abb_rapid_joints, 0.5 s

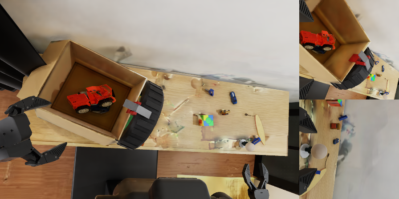R joints -99 -141 163 -76 -88 -70 58, 89 -623 91, 98 7 -18, 9 -99 10, 75. L joints -74 123 -31 -133 77 51 -73, 249 302 394, 28 -57 -77, -90 -44 0, 108. Camera 277 230 1019, 9 -27 -96, 8 -96 28
T_ROB_R: MoveAbsJ [-99.3,-140.6,162.8,-75.7,-88.2,-69.8,57.8], vmax, fine, tool0;
T_ROB_R: g_MoveTo 74.6;
T_ROB_L: MoveAbsJ [-74.2,123.1,-31.1,-132.7,77.1,50.7,-73.4], vmax, fine, tool0;
T_ROB_L: g_MoveTo 107.8;

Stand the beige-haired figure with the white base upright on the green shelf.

T_ROB_R: MoveAbsJ [-110.1,-136.7,161.0,-67.9,-85.7,-62.0,64.5], vmax, fine, tool0;
T_ROB_R: g_MoveTo 75.0;
T_ROB_L: g_MoveTo 107.6;
